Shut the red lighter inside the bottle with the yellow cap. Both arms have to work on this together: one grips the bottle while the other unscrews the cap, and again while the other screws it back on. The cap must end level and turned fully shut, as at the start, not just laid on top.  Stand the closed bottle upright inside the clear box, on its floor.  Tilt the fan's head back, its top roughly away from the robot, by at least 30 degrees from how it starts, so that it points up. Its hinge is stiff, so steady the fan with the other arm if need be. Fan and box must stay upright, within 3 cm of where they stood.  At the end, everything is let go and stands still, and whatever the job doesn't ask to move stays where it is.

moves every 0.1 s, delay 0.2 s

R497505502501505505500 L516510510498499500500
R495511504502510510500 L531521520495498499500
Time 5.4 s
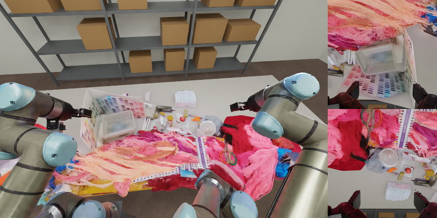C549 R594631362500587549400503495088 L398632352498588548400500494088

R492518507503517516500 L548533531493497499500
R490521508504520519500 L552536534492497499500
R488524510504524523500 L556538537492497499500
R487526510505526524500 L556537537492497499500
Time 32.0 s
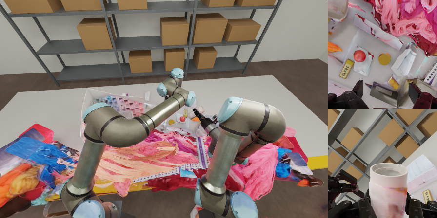C549 R557692413468517593566574509051 L516700432496599511409501459077

L498556502497444496500
L499550503499450496500
L498548502499454497500
L499541501498461498500
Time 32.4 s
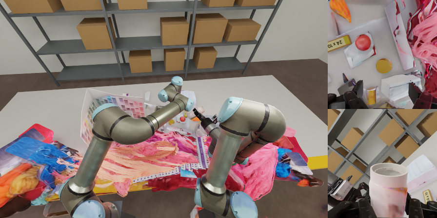C549 R557692413468517593566574509051 L516717433495600504451501413077

L498538500498465497500
L499539500499474498500
L498543501499479499500
L499545500499489500500
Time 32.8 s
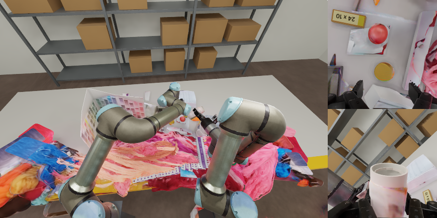C549 R557692413468517593566574509051 L515734434499600500507500400077

L499544500499495500500
L500529499
L500514499
L499503499
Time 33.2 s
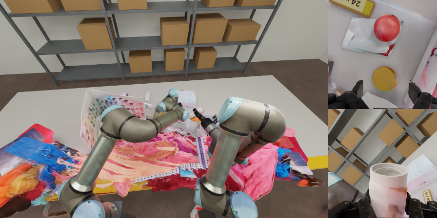C549 R557692413468517593566574509051 L515748434500600500521500402077

L499503499
L500502499
L500502500
hold
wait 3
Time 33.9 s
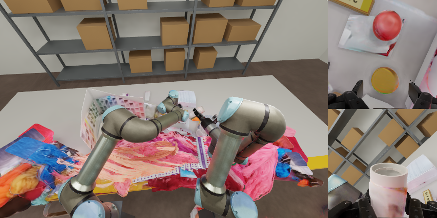C549 R557692413468517593566574509051 L515750434500600499521499402077

L500511500
L500521499
L500525499
L499522499
L500515499
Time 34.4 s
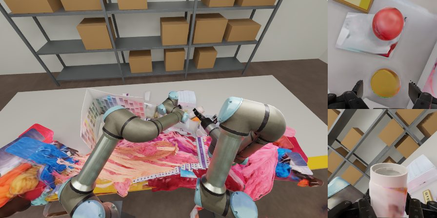C549 R557692413468517593566574509051 L515754434500600499521500402077

L500511499
L500505499500500500487
L500502499500500500487
L500500499500500500460
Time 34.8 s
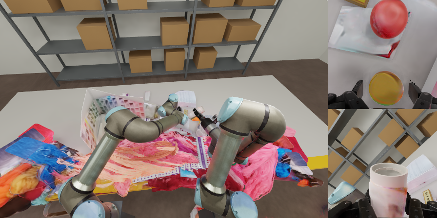C549 R557692413468517593566574509051 L515760434500600499521500402077

L500499500500501500460
L500499500500501500460
L500499500500500500460
L500499500500500500460
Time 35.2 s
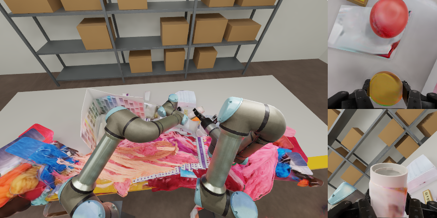C549 R557692413468517593566574509051 L515760434500600499521500402054

L500499500500500500460
R495503502501498493490 L500485500
R490505505503497487490 L500471500
R483508508504495478490 L500455501
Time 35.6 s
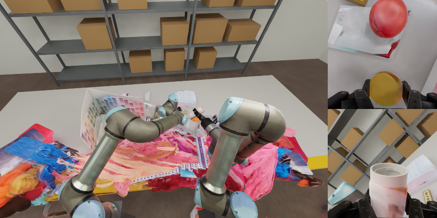C549 R557692413468517593566574509051 L515760434500600499520499402054

R480510509505495474490 L501449501501499499490
R476512511506494469490 L501439501501497499490
R475512512507493467490 L501432501501496499490
R475512512507493468490 L501427501500496500490
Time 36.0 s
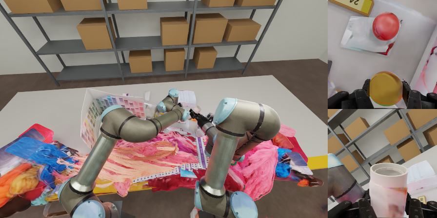C549 R551695416468521592583552517051 L515745434500600499521499402054

R477512511506494469490 L500427501500496500490
R481510509505495475490 L500427501500496500490
R484508507504496479490 L500427500501495499490
R491505504502498489490 L500427501501495499490
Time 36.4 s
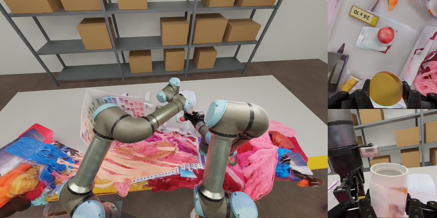C549 R543699420469525592595514528051 L515719434500600499526499403054

R495503501501499496490 L500427501501495500490
R500501500 L501427500500496500490
L502427498500496500490
L520440486500497499490
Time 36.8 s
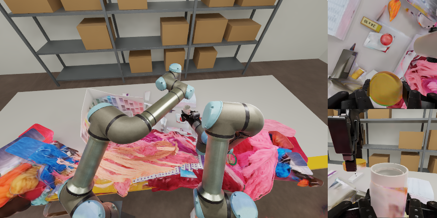C549 R540701421470526592595500531051 L515693434500600500532500405054

L536454475
L550480464
L553490462
L547499466
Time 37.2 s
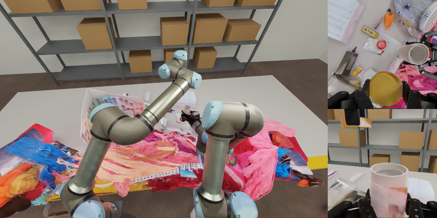C549 R540701421470526592595500531051 L521673430500600500535500406054

L539497472
L521499485
L509500494
hold
